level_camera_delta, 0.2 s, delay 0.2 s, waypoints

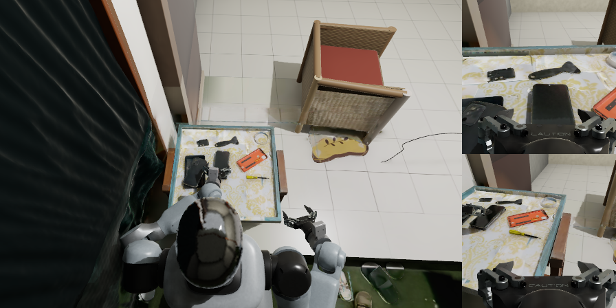R 281 1162 381, -22 58 78, 97 2 25, 101. L -63 1286 668, 8 57 82, 100 0 -9, 100. Camera 1332, 0 87 49, 100 0 0

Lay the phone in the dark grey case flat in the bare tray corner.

L467495477500500501501
